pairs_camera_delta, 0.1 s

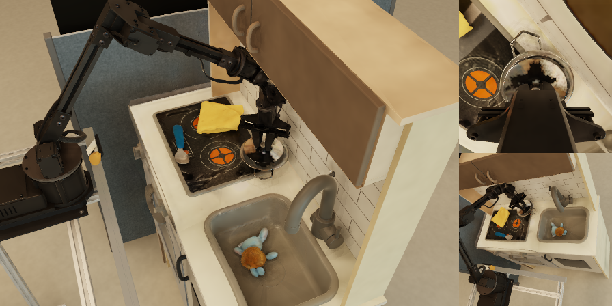R 72 -24 937, 2 70 71, 94 23 -25, 15. Camera 775, 0 -71 -71

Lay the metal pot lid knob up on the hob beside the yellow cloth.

position x=-26 y=-26 z=+3 rotation rx=+0.0 ry=-1.9 rz=-2.0 grip=-15
